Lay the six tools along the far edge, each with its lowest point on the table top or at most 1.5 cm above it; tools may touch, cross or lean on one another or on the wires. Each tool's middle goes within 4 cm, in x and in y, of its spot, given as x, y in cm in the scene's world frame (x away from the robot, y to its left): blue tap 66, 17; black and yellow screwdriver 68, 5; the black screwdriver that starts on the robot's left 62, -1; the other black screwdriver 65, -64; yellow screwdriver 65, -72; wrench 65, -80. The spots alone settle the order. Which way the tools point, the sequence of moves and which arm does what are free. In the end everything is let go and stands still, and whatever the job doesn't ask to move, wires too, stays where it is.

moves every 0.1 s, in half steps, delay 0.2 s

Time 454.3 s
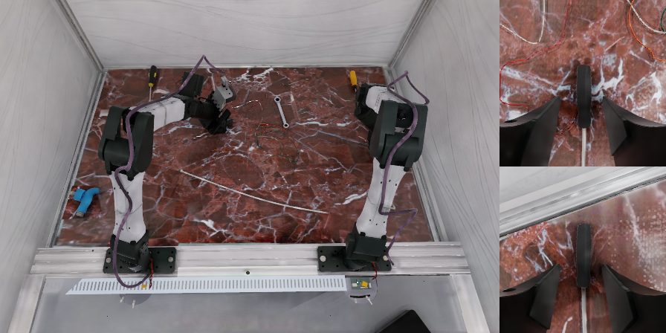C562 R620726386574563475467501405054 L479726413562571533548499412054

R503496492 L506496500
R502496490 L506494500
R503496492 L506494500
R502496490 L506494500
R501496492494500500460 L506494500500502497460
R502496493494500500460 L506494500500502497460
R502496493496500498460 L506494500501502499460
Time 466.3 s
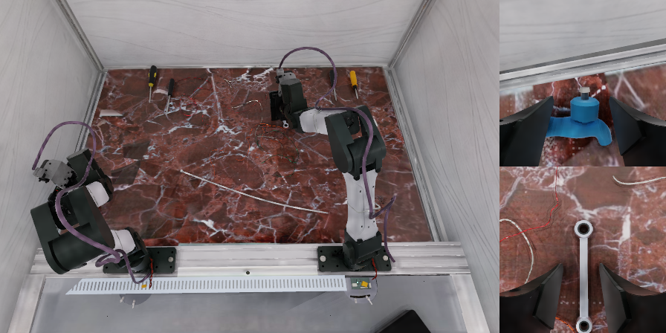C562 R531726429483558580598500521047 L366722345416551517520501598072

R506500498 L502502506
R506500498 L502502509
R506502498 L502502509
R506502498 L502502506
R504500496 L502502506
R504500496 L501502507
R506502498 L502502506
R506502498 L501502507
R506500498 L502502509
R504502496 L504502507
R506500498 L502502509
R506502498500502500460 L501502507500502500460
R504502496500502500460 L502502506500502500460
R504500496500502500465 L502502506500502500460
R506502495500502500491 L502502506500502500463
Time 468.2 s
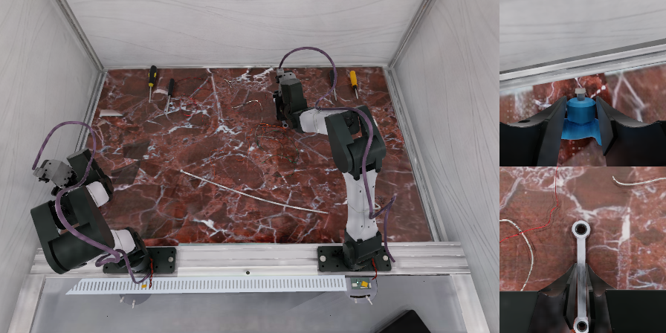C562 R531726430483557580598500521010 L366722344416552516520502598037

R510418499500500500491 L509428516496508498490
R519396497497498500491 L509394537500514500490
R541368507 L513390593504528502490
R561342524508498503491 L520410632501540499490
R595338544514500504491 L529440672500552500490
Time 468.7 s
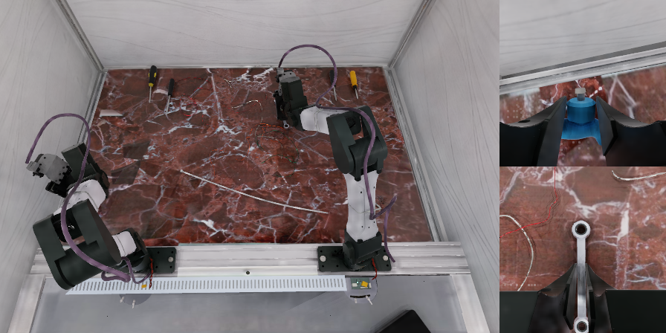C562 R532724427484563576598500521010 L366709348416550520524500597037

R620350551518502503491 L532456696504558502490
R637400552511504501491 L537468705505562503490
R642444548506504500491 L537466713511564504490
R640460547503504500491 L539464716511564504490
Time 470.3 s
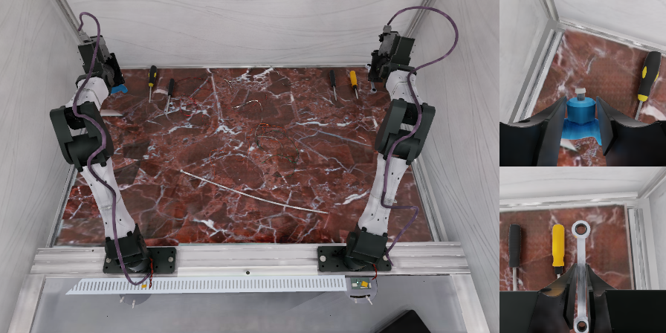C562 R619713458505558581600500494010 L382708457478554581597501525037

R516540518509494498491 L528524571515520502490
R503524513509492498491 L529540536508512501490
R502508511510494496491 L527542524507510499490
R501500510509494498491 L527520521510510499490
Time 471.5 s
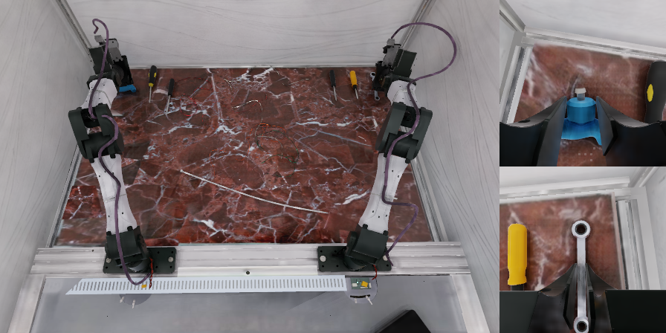C562 R624726460506558581600501492010 L383722466486555582599501517037

R496496501 L513494515508506501490
R496496501 L513496515508506501490
R496496501 L513494515507506499490
R496496501 L513494515507506499490
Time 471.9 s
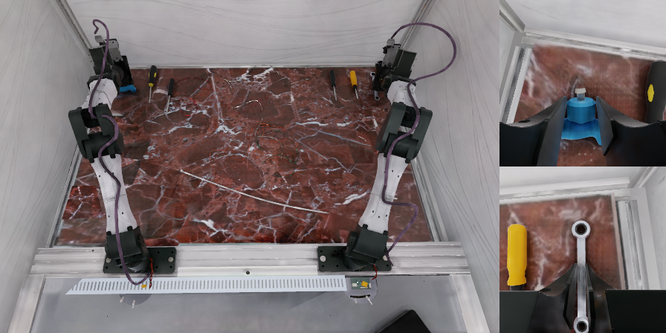C562 R624726460506558581600501492010 L383722466486555582599501517037

R496496501 L513494515507506499490
R496496501 L513494515507506499490
R497496500 L515494514507506499490
R497496500 L513494515507506499490
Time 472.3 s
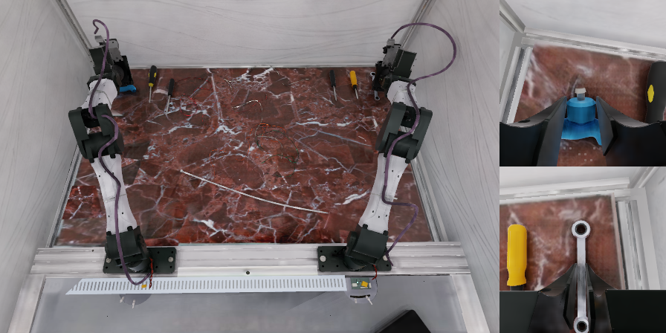C562 R624726460506557582600501492010 L383722466486555582599501517037

R497498500 L516494515507506499490
R496496498 L516494515507506499490
R496496498500498500530 L516494515507506499530
R496498498500498500530 L513492515507506499530
R496496498499498501527 L513494515507506499529
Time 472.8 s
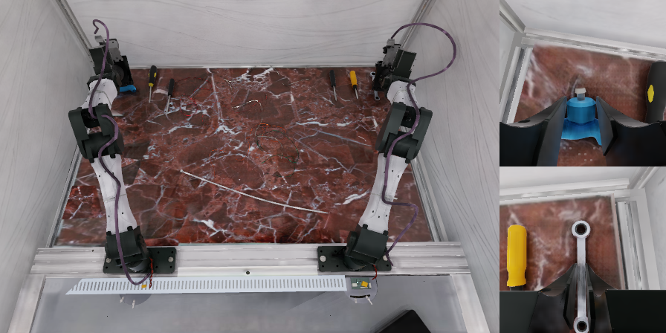C562 R624726460506557582600501492024 L383722466486555583599501517050

R497498497 L512494513506506500500
R497496497 L511496512506504500500
R497496497 L509496510504504499500
R497496497 L509498510504504499500
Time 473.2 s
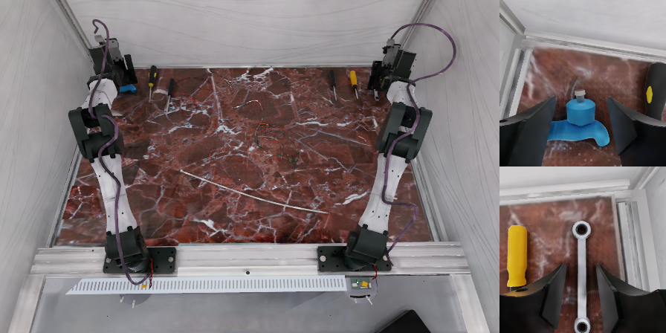C562 R624726460506558582600501493039 L383721466486554583599501516066

R497456497 L511456509506504500500
R497414497500500500500 L511416509507504499500
R498388480500498500500 L513390494506504500500
R502364466501496499500 L517364480506504500500
R502338442510494496500 L520342453511504501500
R497316425517494493500 L521320433518504503500
R503340422517496493500 L520344429518504503500
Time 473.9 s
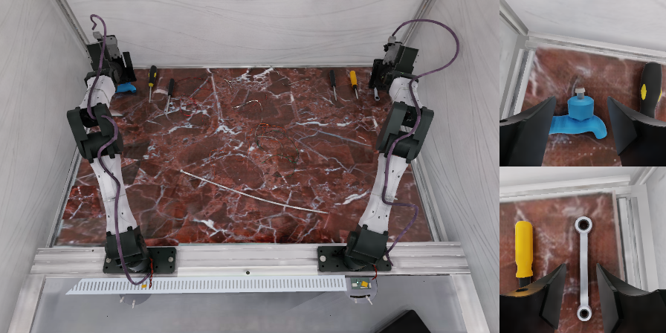C562 R622717455504561579600502494039 L385713461486556582599500516066

R514366440517498493500 L517368447518504503500
R517408471515498492500 L511410477515504502500
R514450482509498495500 L508454491510504502500
R506490492501500499500 L507496499503504500500
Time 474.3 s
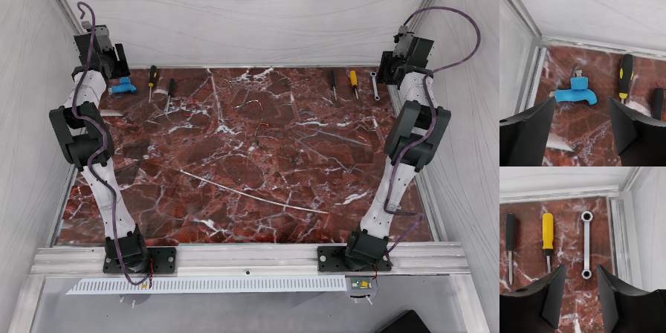C562 R622702446504556582600501494039 L387696453486552584599500516066

R499512496497502500500 L506518500499504499500
L505508503
L505502506
L505502506
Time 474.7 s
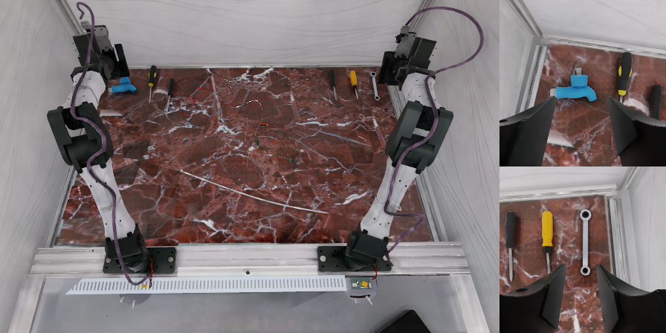C562 R622703446504557582600501494039 L387698452486553584599501516066

L505502506
L505502506
L505502506
R503496500 L504502504
R503496500 L503504503
R500496500 L503504503
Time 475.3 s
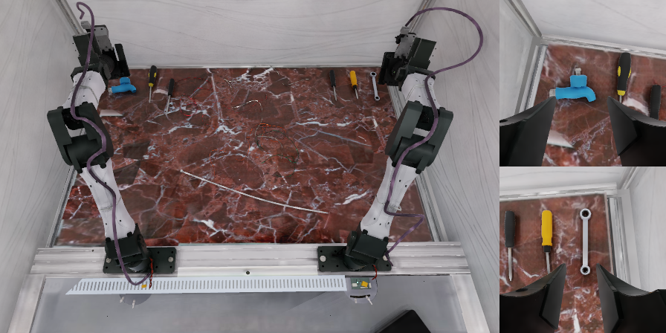C562 R622703445504558582600501494039 L387698453487552584599500515066

R500496500 L501506501
R500496500 L500508500
R501494501 L500508500
R501494501 L500508500
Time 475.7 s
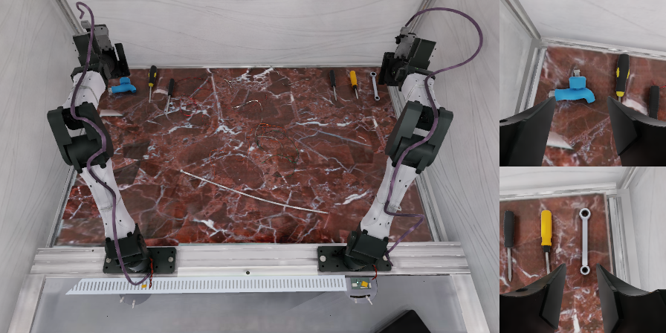C562 R622704445505558581600501494039 L388698453488552585599500514066

R500494500 L500508500
R500494500 L500508500
R500494500 L500508500
R500494500 L500508500
R501492501 L500506500
R500492500 L500506500
R501492501 L500506500
R500492500 L500504500
R501494501
R500492500
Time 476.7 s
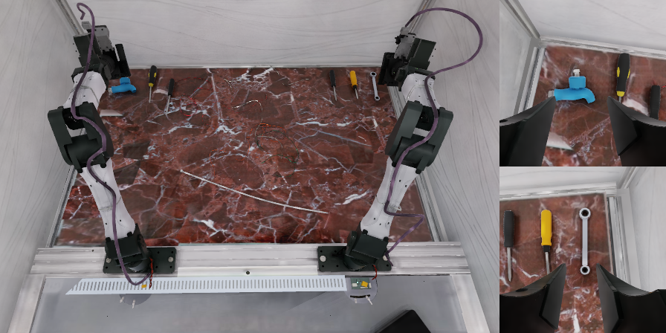C562 R622704445505558581600501494039 L388698453488552585599500514066

done
